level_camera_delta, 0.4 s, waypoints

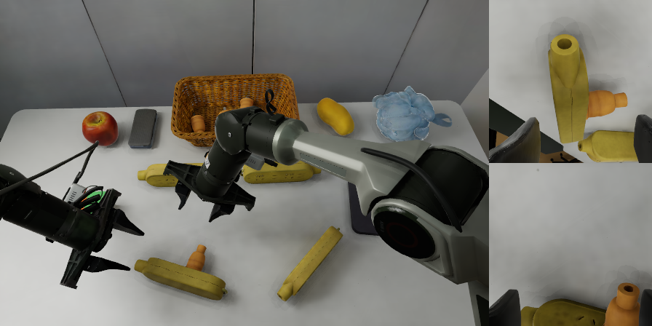R -85 582 289, -38 92 -8, 90 35 -26, 55. L -206 590 207, 58 81 -9, 28 -10 96, 55. Camera 687, 0 83 55, 100 0 0

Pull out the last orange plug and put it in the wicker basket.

R503504459496502486501 L502503489496502499501
